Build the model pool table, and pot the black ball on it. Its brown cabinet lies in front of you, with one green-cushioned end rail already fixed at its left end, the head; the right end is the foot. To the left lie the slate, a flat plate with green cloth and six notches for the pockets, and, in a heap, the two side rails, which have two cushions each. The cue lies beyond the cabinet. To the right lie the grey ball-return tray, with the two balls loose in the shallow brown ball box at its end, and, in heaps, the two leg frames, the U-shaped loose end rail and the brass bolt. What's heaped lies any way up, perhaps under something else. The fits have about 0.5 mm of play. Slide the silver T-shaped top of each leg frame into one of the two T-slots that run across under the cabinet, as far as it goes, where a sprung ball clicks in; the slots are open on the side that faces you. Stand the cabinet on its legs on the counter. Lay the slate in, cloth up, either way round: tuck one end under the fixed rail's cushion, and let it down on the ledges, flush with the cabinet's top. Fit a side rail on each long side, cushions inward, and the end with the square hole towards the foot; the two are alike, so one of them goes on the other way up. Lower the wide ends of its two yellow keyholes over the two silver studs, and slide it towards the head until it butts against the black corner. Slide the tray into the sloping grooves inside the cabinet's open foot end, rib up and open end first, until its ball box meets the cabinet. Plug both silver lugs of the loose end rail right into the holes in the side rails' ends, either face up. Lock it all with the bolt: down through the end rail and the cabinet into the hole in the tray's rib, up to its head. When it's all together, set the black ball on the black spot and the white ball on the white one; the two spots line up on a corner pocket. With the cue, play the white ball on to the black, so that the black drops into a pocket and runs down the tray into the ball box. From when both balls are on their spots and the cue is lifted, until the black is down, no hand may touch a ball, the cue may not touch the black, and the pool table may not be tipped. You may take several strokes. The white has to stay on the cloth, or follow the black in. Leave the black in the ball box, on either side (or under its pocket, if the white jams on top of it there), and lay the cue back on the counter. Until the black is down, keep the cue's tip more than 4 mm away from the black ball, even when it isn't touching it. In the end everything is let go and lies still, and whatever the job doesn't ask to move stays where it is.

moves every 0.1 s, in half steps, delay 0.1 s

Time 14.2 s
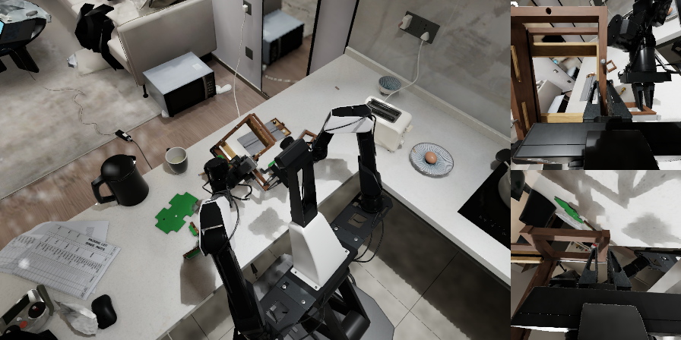C554 R512765419425552459565546439014 L505731432561513578564550441010

R496494504
R496494504
R496496504
R496496504
R494496506
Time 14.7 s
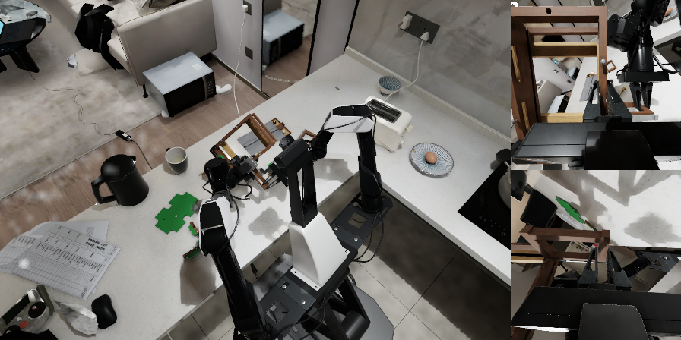C554 R511764420425552459565546439014 L505731432561513578564550441010

R494494506
R493492507501502501507
R493492507
R494494506
R496496504
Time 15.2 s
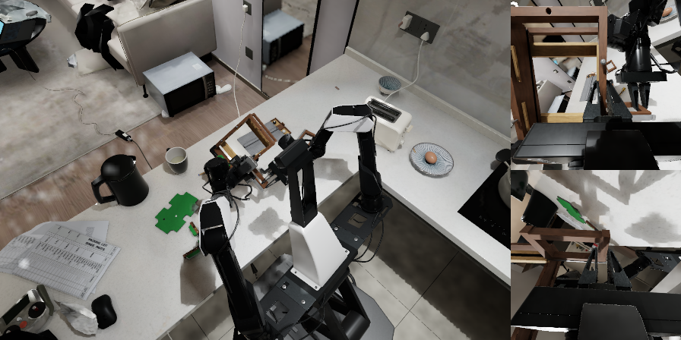C554 R510763421425552459565546439014 L505731432561513578564550441010

R497496503
R497496503
R497496503
R497496503
R499498501
hold
R484488515
R470480529
R458470540
R455468543
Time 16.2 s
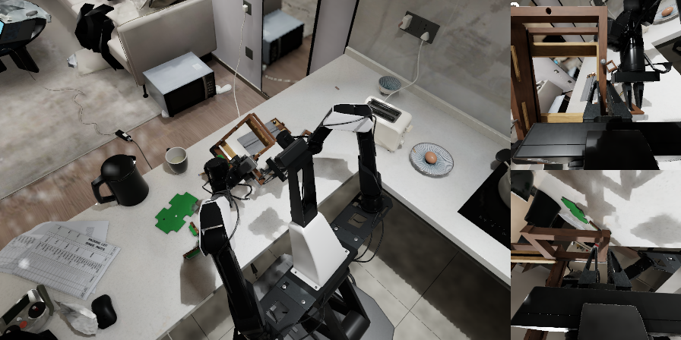C554 R507760424426553458566546440015 L504730432560513579564552443010

R448462550 L507504499
R447460552 L509508497
R451464545 L507508499
R458468540 L507508499
R471480528
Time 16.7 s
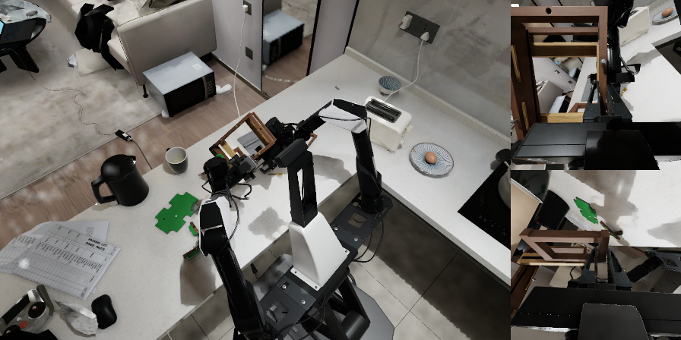C554 R496752435424552460564547439015 L506731432562513577564550441010

R481488515 L494498503
R483490511 L491496503
R489494505 L493496504
R489494505 L496498501
R490494507 L496498501
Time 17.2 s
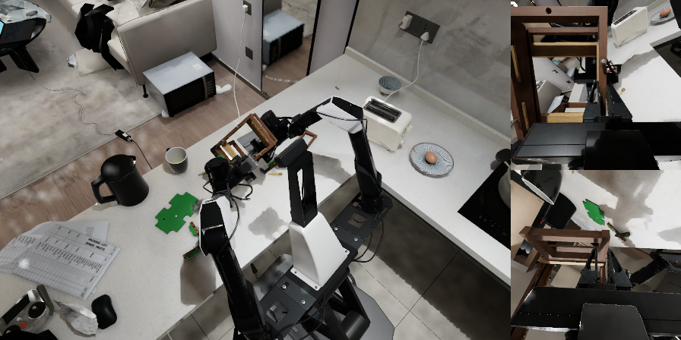C554 R493750438424552461564547439015 L506731432562513578564549441010

R487492507
R487492510
R487492510
R489492508
R490492507
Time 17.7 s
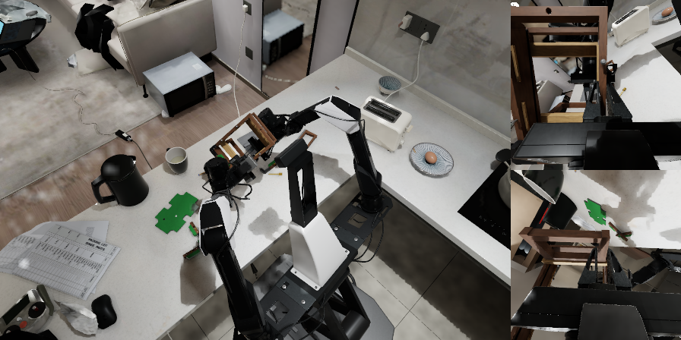C554 R491749439425552460565547440014 L505731432561513578564550442010

R493494507
R494498506 L503502497
R494498506 L504502499
R494496506 L504502499
R496496504 L504502499
R496496504 L504502499
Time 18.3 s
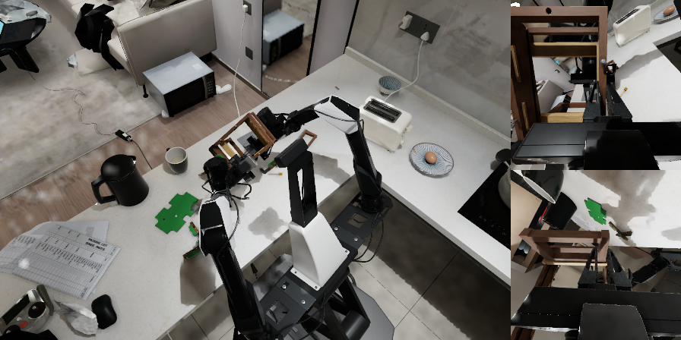C554 R491748439425552459565546440014 L504731432560513579564551443010

R496496504 L504502499
R497496503 L504502499
R497498503 L503502497
R497498503 L503500497
L504502499
L504502499
L503502497
R500500503500500500521 L503500497
R501500501500500500521 L504502499
R503500500500500500513
R504502496 L497498503
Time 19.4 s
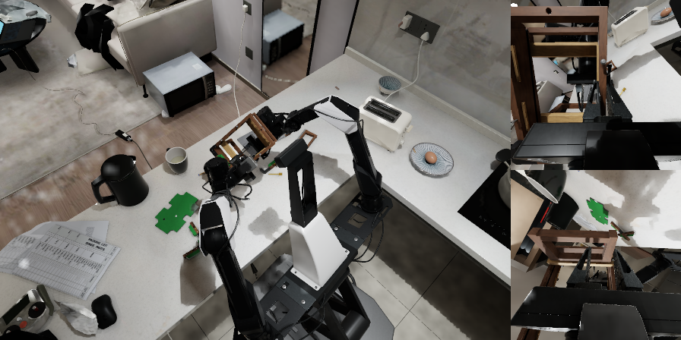C554 R490748440424551460564547439035 L505731432562513578564550441010

R524490505 L497498503
R546478513 L497498503
R563478528499504493500 L496500501
R567484538496512487500 L489502503
R567516529489518477506 L487494507504496504490
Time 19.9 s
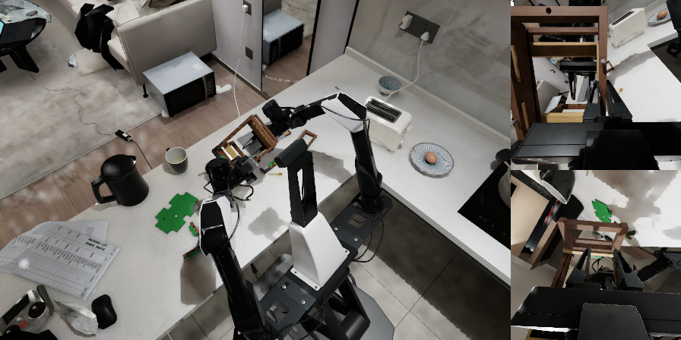C554 R497741448421551465560549437036 L507734431563515576563547438010

R563542525483524471506 L489480505508496503490
R563552525485528470500 L490484504507496502490
R562550524488528470500 L493490501
R563546522486526471500
R562546521485526473500
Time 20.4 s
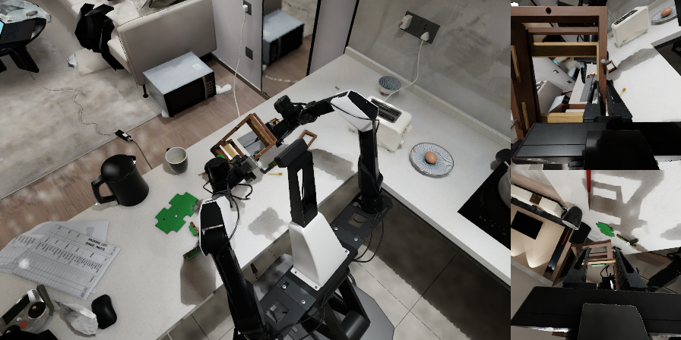C554 R508747458423561480548534419041 L506731432561513578564550442010

R565550521485526473500
R563550519485526473500
R566548519483528471500
R565550518483528471500
R565550518485528473500
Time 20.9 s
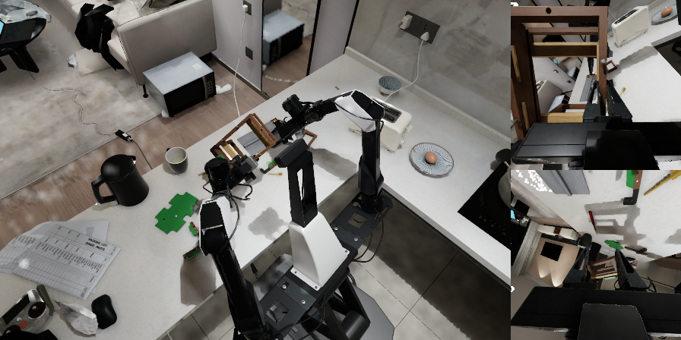C554 R519754468431572495528521406041 L506731432561513578564550442010

R563550517485528473500
R565550515483528474500
R565552515483528474500
R565552515482528473500
R563548514482528473500
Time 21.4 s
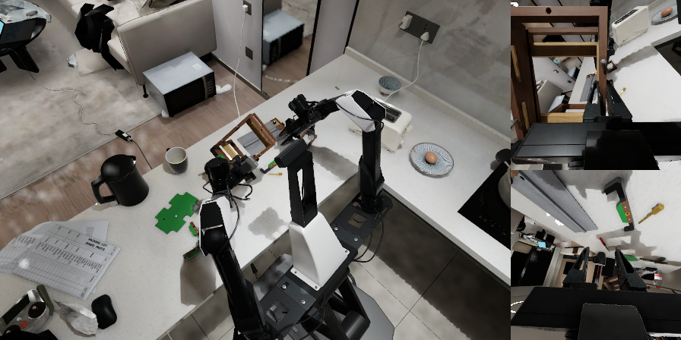C554 R531762478442581507504511401041 L506731432561513578564550442010

R565552512482528473500
R566552511482528476500
R565552512482528476500
R565550512481530474500
R545538498483518480500
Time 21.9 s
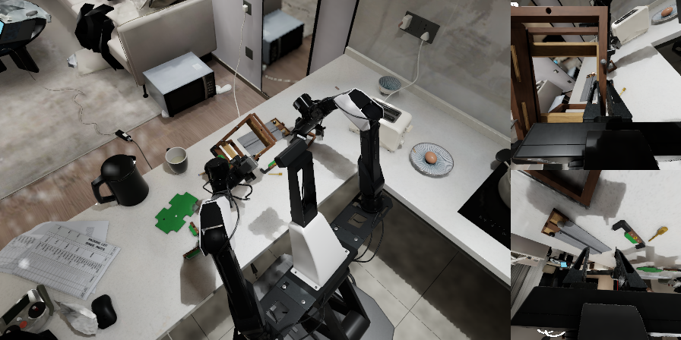C554 R544770486458590514478505403041 L506731432561513578564550442010

R538534496486514483500
R540532495485514484500
R541534496485516484500
R534530489487510487500
R529526486487508487500
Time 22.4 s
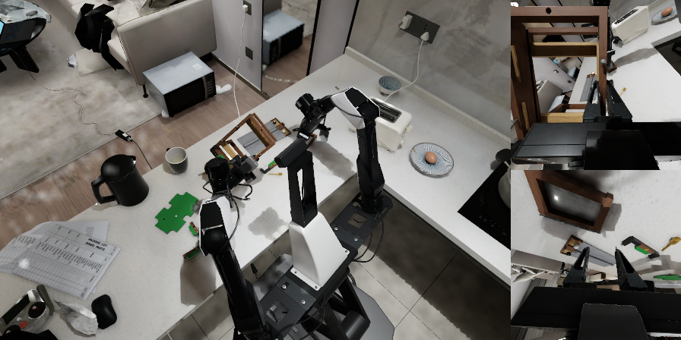C554 R550774491467593516466504406041 L506731432561513578564550442010

R527526485486508488500
R526526483486506488500
R526524483487506490500
R524522482487506490500
R524522482487506490500
